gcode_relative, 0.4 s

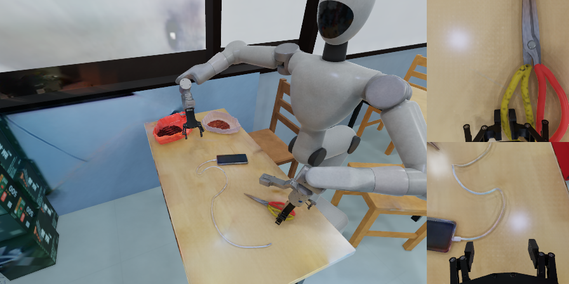R 444 -347 158, 21 67 -71, 95 -30 0, 70. L 341 168 16, 9 -24 -97, -92 -39 1, 10. Camera 872 494 799, -44 -68 -59, -84 54 0

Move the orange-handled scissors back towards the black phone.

T1 G91 G1 X0.0 Y0.0 Z0.0 A0.0 B0.0 C0.0 S70.3
T2 G91 G1 X0.2 Y0.0 Z0.3 A0.4 B-0.2 C-0.1 S23.2
